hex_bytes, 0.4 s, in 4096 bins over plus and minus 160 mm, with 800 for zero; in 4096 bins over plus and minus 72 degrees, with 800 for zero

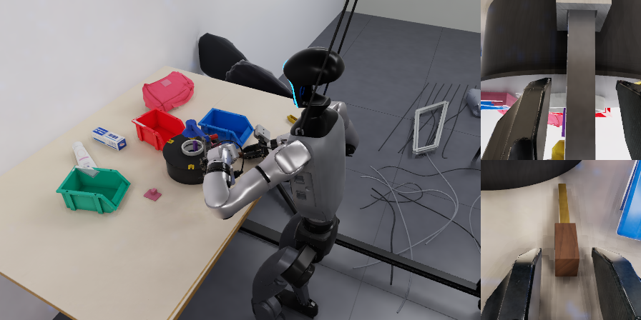R 17 866 1082, -94 35 5, 5 -1 100, 27. L -98 791 935, -38 72 58, -84 -1 -54, 36. Camera 881, 0 64 77, 100 0 0

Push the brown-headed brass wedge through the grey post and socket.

800800800807800808FFF8057F57FF8057FF7FEFFF
